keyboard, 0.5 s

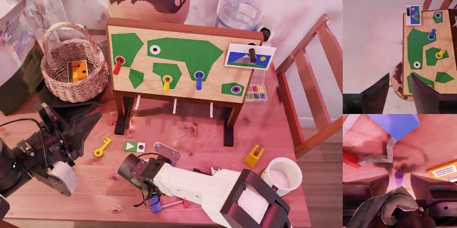R 17 834 304, 23 84 49, -90 -1 44, 36. L -126 450 276, 68 6 73, 1 100 -9, 29. Camera 849, 3 85 52, 100 -3 0

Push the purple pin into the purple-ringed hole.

R> x36
